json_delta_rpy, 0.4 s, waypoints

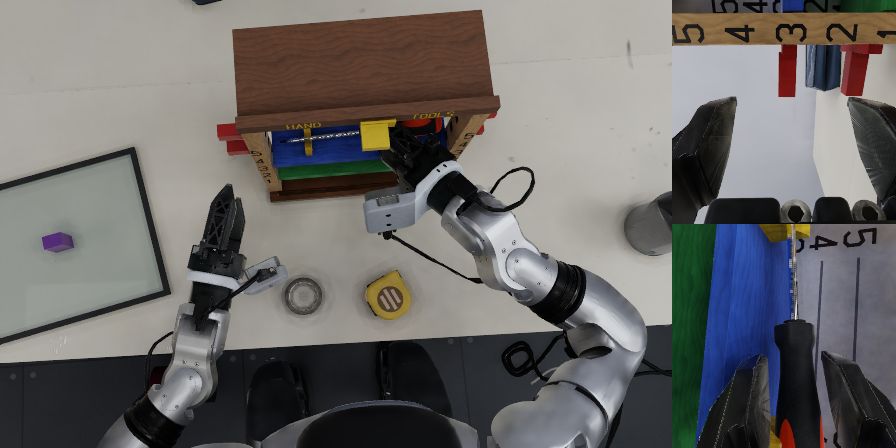R 355 -45 171, 76 55 -33, 33 11 94, 31. L 297 140 137, 97 -26 1, 1 1 -100, 62. Camera 138 26 831, 17 -1 -99, -8 -100 0

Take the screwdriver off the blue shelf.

{"right": {"grip": 0.00}, "left": {"position": {"x": -0.1, "y": -0.2, "z": 0.0}, "rotation": {"roll": 0.0, "pitch": -0.1, "yaw": 0.0}, "grip": 0.75}}
